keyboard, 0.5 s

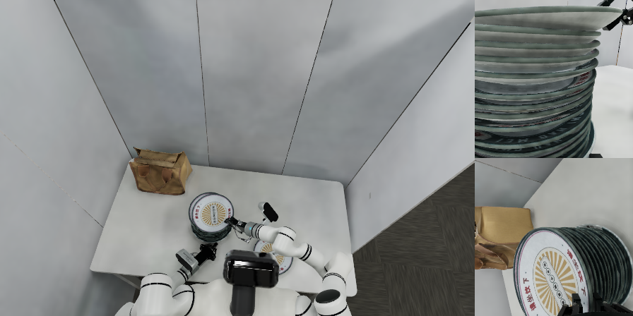R -17 1189 439, -60 68 42, 58 73 -36, 18. L -79 1352 391, 61 34 71, 76 0 -65, 0. Camera 1387, 1 84 54, 100 -2 0

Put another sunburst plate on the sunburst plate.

R> a4 f2 w3 i4 j6 x18
